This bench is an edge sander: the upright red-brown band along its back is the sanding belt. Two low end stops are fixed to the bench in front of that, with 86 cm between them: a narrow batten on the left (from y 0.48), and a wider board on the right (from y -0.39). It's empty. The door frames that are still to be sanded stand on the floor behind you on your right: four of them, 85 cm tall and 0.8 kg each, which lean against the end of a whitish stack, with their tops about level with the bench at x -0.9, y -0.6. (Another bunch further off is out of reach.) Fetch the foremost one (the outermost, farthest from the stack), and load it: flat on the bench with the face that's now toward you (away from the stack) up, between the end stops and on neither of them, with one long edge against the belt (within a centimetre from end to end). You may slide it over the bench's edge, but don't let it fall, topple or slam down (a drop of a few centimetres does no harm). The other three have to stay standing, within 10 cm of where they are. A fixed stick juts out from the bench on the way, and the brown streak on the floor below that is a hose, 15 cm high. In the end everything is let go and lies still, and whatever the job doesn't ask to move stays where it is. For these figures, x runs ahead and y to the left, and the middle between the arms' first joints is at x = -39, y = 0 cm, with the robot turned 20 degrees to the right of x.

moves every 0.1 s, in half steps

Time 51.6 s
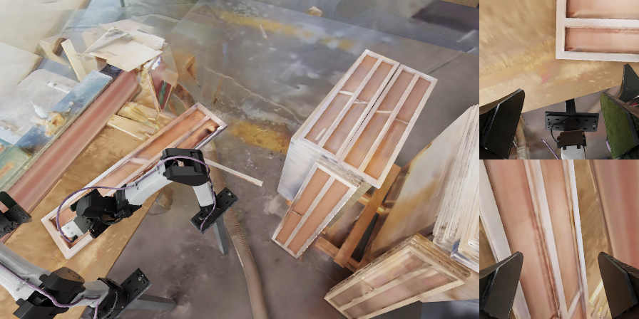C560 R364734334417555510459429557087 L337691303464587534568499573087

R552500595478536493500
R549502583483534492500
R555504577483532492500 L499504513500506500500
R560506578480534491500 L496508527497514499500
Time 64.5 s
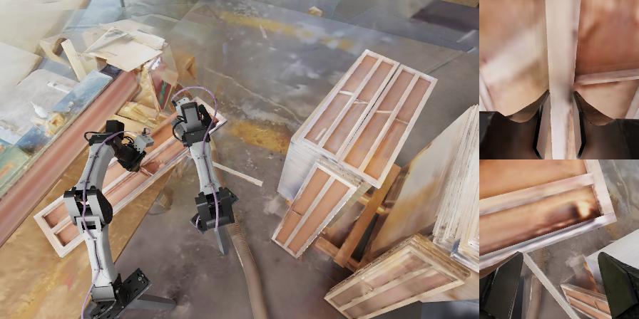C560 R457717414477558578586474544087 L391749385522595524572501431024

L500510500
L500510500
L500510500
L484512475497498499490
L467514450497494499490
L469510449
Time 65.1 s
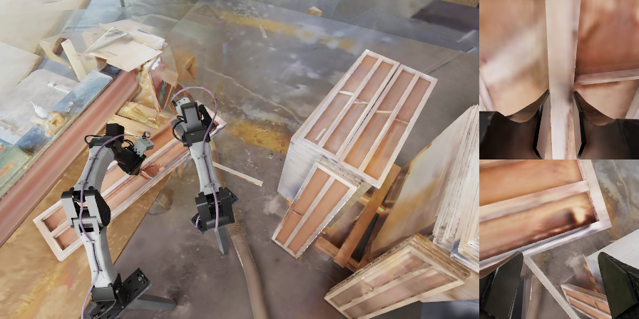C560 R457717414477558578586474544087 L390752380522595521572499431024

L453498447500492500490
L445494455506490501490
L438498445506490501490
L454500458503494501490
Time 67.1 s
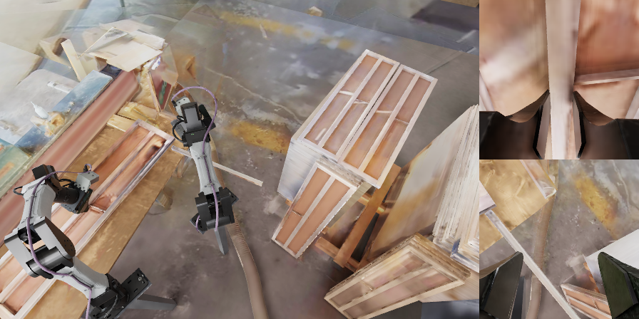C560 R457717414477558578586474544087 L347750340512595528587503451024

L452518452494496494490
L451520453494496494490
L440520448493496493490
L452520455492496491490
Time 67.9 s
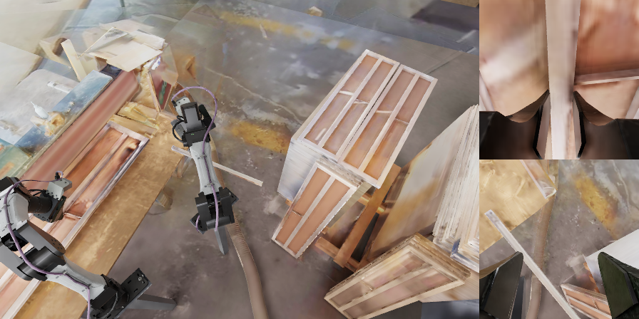C560 R457717414477558578586474544087 L325748332506595531591508459024

L425560477481492489490
L446564487479496490490
L465570494477500491490
L489568505477502491490
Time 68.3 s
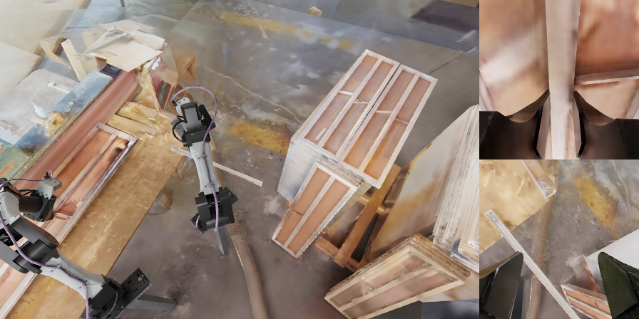C560 R457717414477558578586474544087 L315752334504595529592508461024

L500566512479502490490
L511560517479500490490
L520558523479500490490
L524560518479498490490
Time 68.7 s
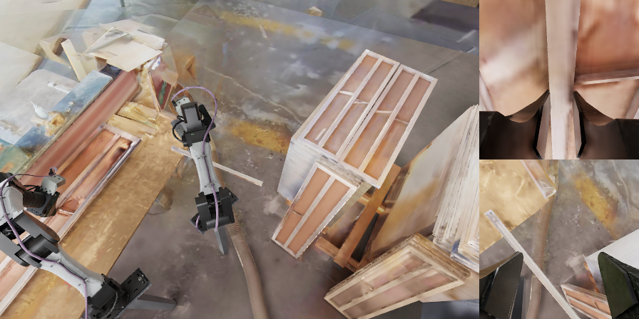C560 R457717414477558578586474544087 L314754339504596527591508459024

L521564510481494489490
L512570492481492489490
L505574485482492490490
L496572486483492489490
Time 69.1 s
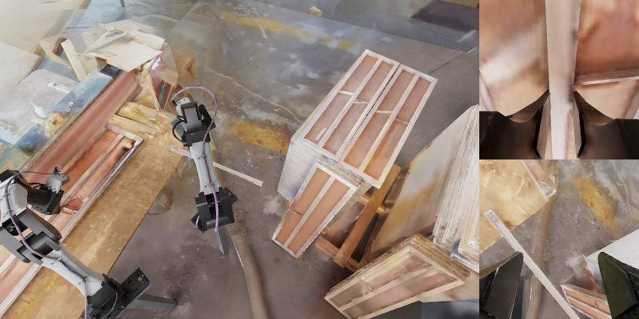C560 R457717414477558578586474544087 L316757341506597525591505458024

L488570489485492491490
L477566491487492492490
L475558495488494493490
L474554493490492492490
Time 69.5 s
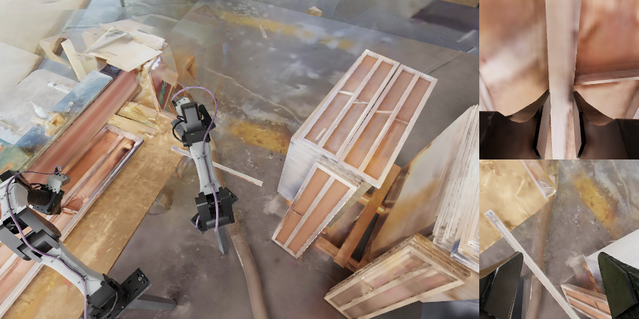C560 R457717414477558578586474544087 L315760341508597524591503458024

L476552492491492494490
L471552492492494495490
L470552494492494495490
L470552494492496495490
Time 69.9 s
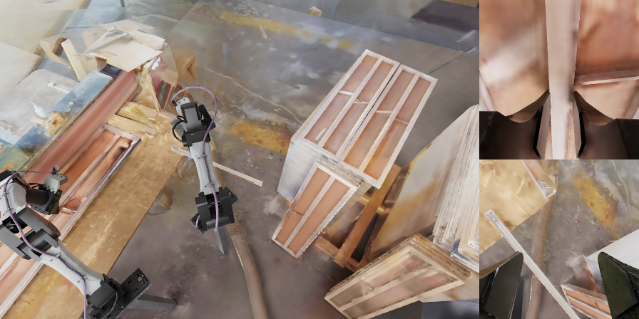C560 R457717414477558578586474544087 L312760342508597524592502460024

L471552495492496495490
L474550493493498497490
L474550493493498497490
L474550493494498499490
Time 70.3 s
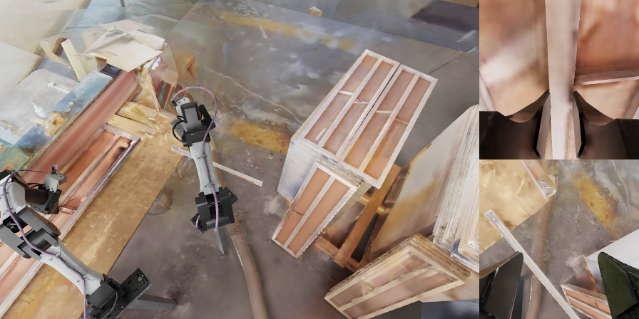C560 R457717414477558578586474544087 L312760342509597523592501460024

L474550493494498499490
L474550493
L474550493
L474548493
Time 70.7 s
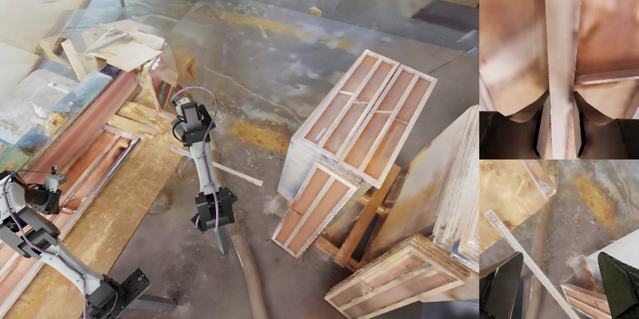C560 R457717414477558578586474544087 L312762342511597523592499461024

L475540495495498503490
L477536494494498506490
L477534494494498506490
L477534494494498506490
L480530499496498505490
L485526503498500504490
L487528502
L487528502
L488524500497498502514
L489520502498498504513
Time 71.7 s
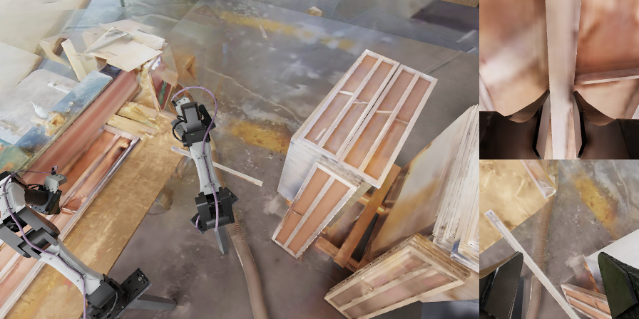C560 R457717414477558578586474544087 L311762343511596524592499461030

L494510502497500502523
L508508490494500499512
L510480486492500498510
L511454481491500497500
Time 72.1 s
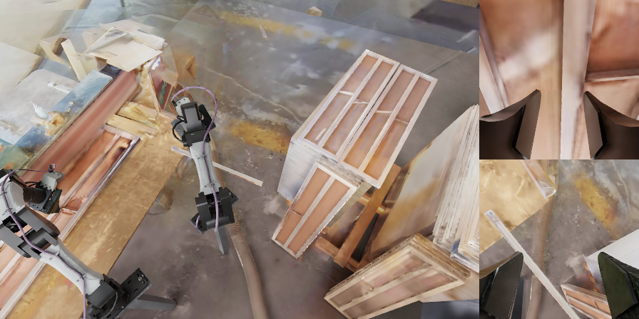C560 R457717414477558578586474544087 L309759345507596528592505461050

L514420455490492495508
L530406421483484489507
L551412384479472483509
L556416373480464480505
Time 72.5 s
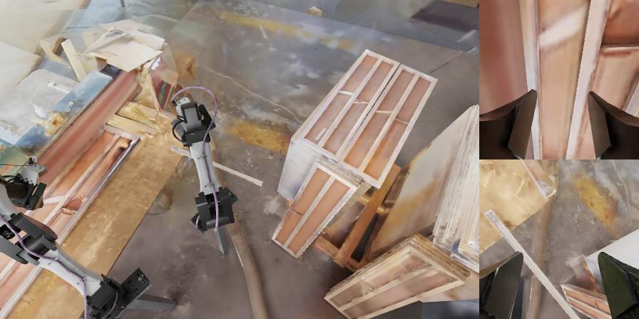C560 R457717414477558578586474544087 L304737342496593536593516468060

L565428369480454480506
L575442366480450477500
L587466362478444474506
L592478362480442473500
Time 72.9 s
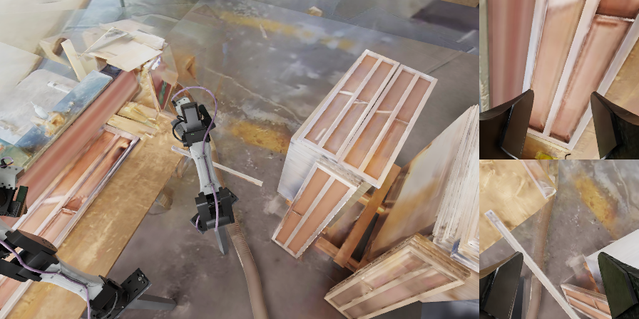C560 R457717414477558578586474544087 L309717327486591539597520489066

L584506383479450471505
L573526407478460469500
L562546431477468468500
L555558441475474469500
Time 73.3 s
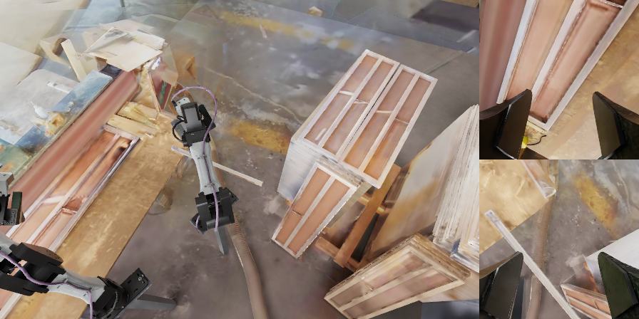C560 R457717414477558578586474544087 L315711317481590539598518506070

L554558444476478470500
L551550446477480472500
L549544447478482474500
L546544449478482474500
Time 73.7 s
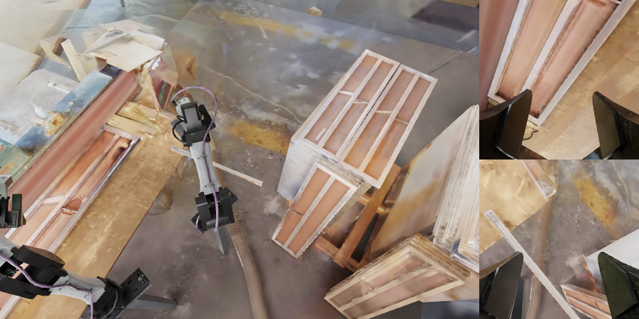C560 R457717414477558578586474544087 L316710314480590538598517511070

L550548448478484474500
L548552452477486472500
L544554457477488472500
L540554462476490475500
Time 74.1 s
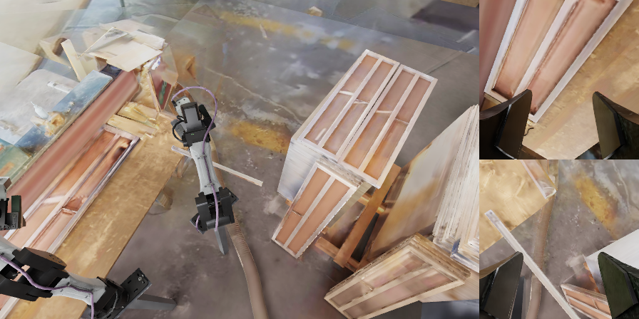C560 R457717414477558578586474544087 L317709313480590537598516514070

L540554462476490475500
L541554464476490475500
L539554465478492474500
L534546471480494477500
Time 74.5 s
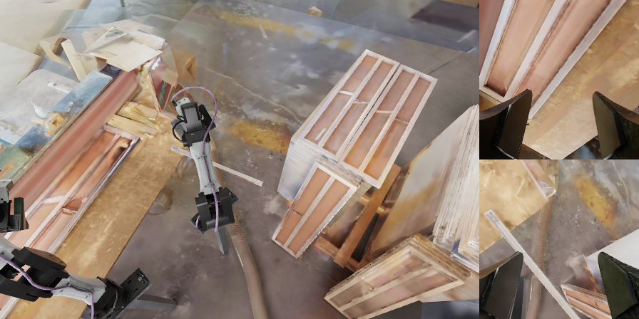C560 R457717414477558578586474544087 L319713310483593533598513516070

L526532478486496483500
L517522486490498488500
L510516493495500492500
L503512501497500495500
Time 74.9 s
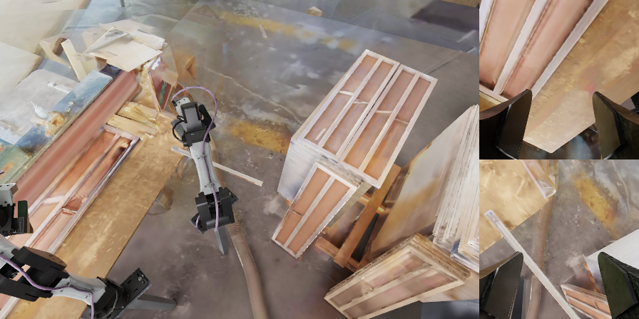C560 R457717414477558578586474544087 L322715308487595528598508517070

L499510503
L498508504
L498506504
L499502503
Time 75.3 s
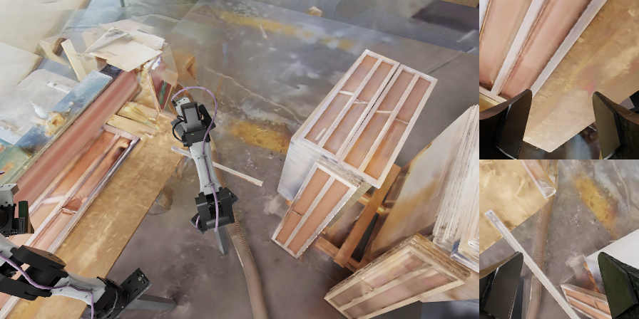C560 R457717414477558578586474544087 L322716308488595527598507518070

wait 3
R503500505
R511496517498504501500
R525490534498512501500
R541486557497518502500
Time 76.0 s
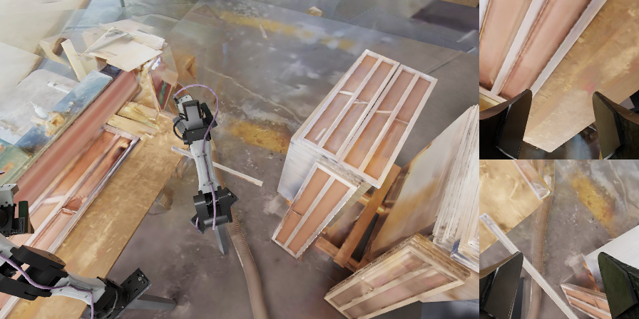C560 R460716417481558579588474540087 L322716308488595527598507518070

R558484574496522505500
R579486592495526508500
R598490603495528508500
R621490610497532509500
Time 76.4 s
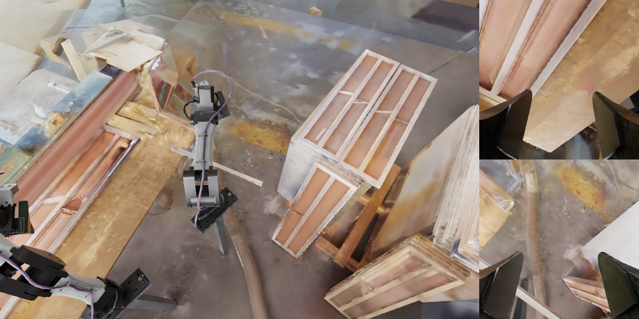C560 R476714432495561579595478523087 L322716308488595527598507518070

R647498612498534511500
R678512606499536513500
R706526593499536513500
R732540574500538512500
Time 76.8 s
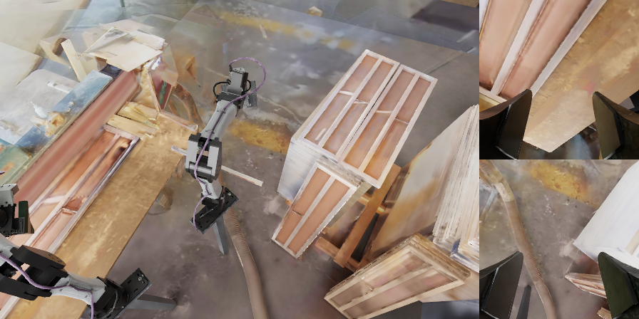C560 R509715447513562577599483496087 L322716308488595527598507518070

R751554552502538513500
R763570520502536513500
R769584488504536514500
R764596455504534514500
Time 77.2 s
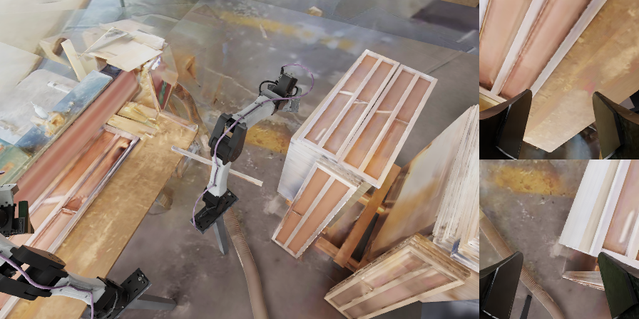C560 R556725448531563571594489468087 L322716308488595527598507518070

R750604426506534513500
R730608406508530512500
R704610391508526512500
R674608387507522510500
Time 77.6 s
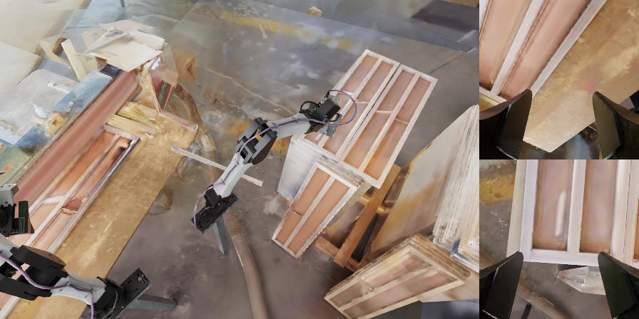C560 R597740429545563564584495446087 L322716308488595527598507518070

R642602391507518510500
R604592406505514508500
R571578430507508507500
R539560461506500506500
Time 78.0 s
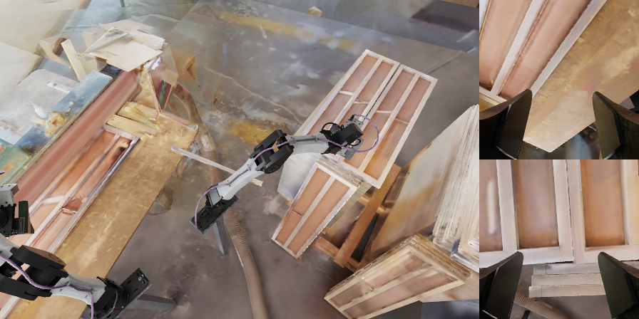C560 R615751411552563559576498435087 L322716308488595527598507518070

R517542489503496505500
R502534506503492505500
R498530511502492503500
R492538510502492506500
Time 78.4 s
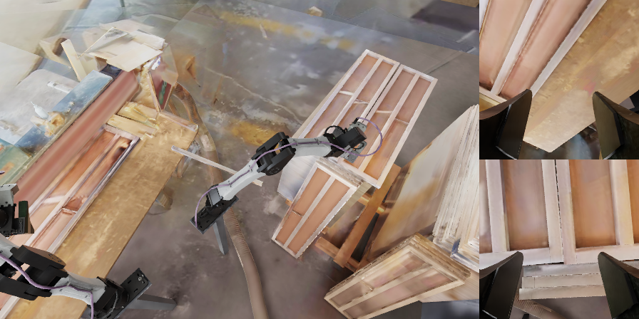C560 R618750409553561559576498435087 L322716308488595527598507518070

R491540508500492507500
R491540508500492507500
R492538505500494507500
R495526503499496506500
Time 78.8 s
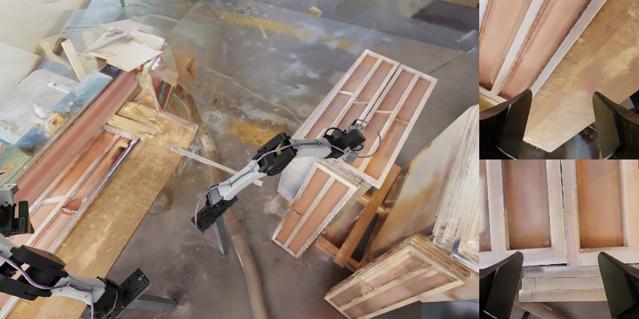C560 R617755410550562560577500437087 L322716308488595527598507518070

R497510502
hold
R497496499
hold
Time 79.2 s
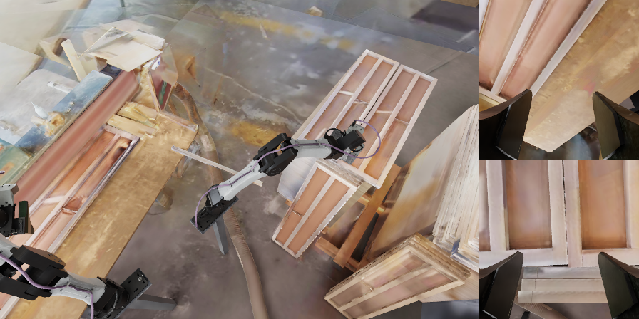C560 R617756410549562561578500437087 L322716308488595527598507518070

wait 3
R514514517
R527528535
R533552543
R517582541497502507500
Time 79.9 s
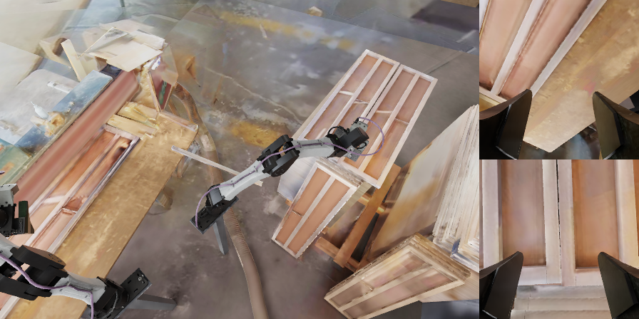C560 R623757415550559563579498438087 L322716308488595527598507518070

R500592526497504509500
R500580514497506509500
R503550505498508504500
R509530503500508500500
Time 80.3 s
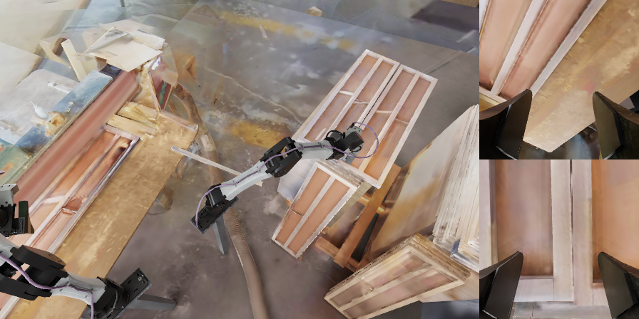C560 R621768417546563562580501440087 L322716308488595527598507518070

R505514508501508497500
R500512512501508497500
R491514515499508498500
R482518516498508501500
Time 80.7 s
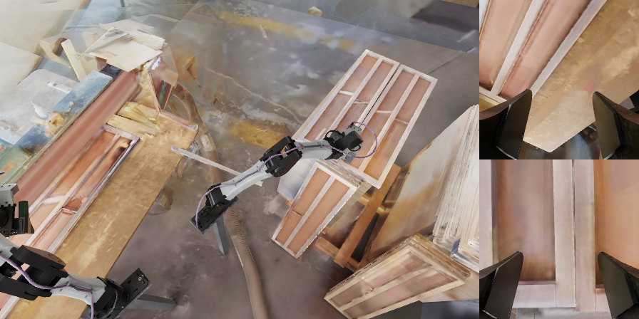C560 R621769419547562563580501440087 L322716308488595527598507518070

R478512517497508499500
R478500517500508500500
R475500514499506503500
R470500517498506504500
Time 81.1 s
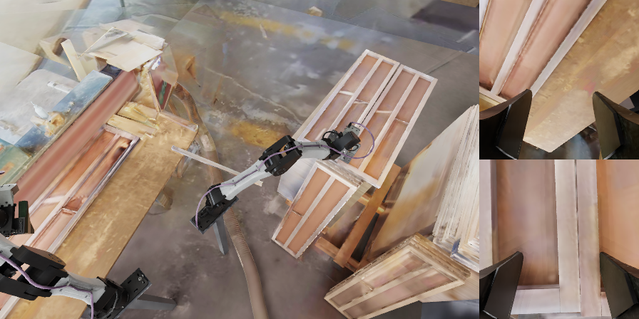C560 R621770420549560562579499438087 L322716308488595527598507518070

R465500523496504505500
R463500524496504505500
R460500526497502507500
R455502529498500508500
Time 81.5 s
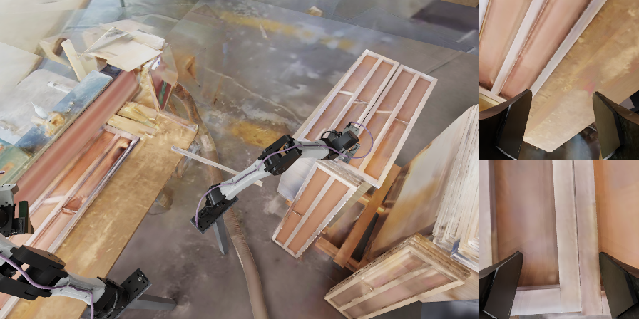C560 R621770420552560561577498437088 L322716308488595527598507518070

R451502532497500509500
R448502534497500509500
R450502533498498511500
R451502532498498511500
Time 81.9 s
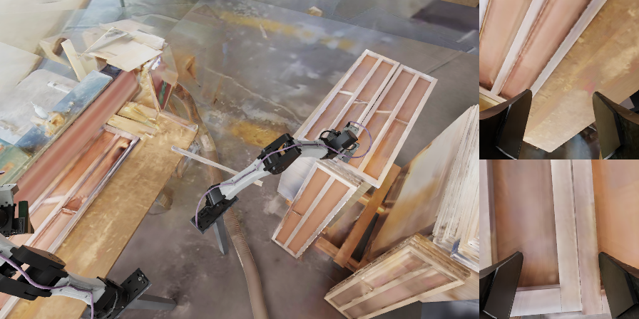C560 R621770420553560560576497436088 L322716308488595527598507518070

R451504532498496511500
R451504532499496513500
R451504532499496513500
R456504528500496512500
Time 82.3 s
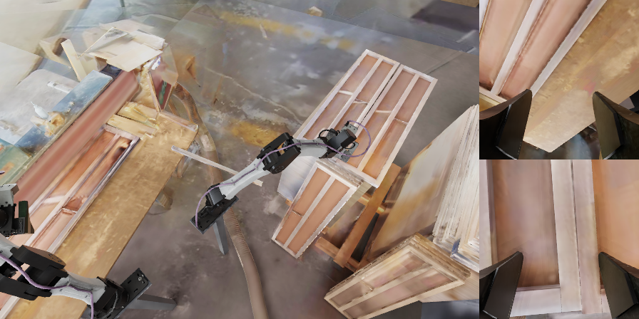C560 R620770421554560559576496435088 L322716308488595527598507518070

R460504526500496512500
R465504523502496511500
R475502516501496509500
R482502509503496508500
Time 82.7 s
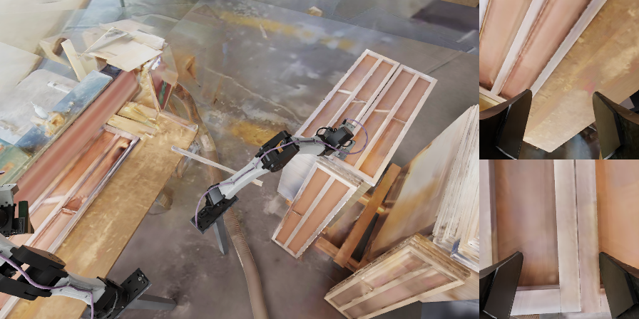C560 R617770423552562559576497436088 L322716308488595527598507518070

R485502507503496508500
R485502507503496508500
R496500501502496506500
R506498494503496505500
R507474488503496505500
R511450481
